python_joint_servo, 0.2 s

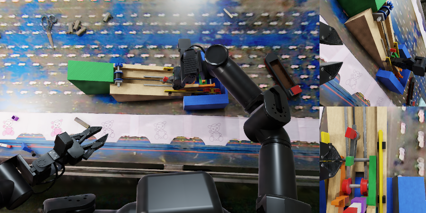R joints -69 -13 70 -52 -141 58 -66, 496 -10 89, -2 18 -98, 6 -98 -19, 0. L joints -14 124 -74 -139 58 -26 -2, 269 280 203, 54 -54 -64, -71 -70 -1, 32. Camera 153 -7 1102, 24 7 -97, 1 -100 -7
right.servo_j([-1.212, -0.232, 1.222, -0.899, -2.465, 1.009, -1.149])
right.gripper.move(0.000)
left.servo_j([-0.246, 2.165, -1.288, -2.431, 1.010, -0.449, -0.028])
left.gripper.move(0.032)

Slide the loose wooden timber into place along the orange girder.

right.servo_j([-1.211, -0.260, 1.220, -0.916, -2.464, 1.021, -1.146])
left.gripper.move(0.033)
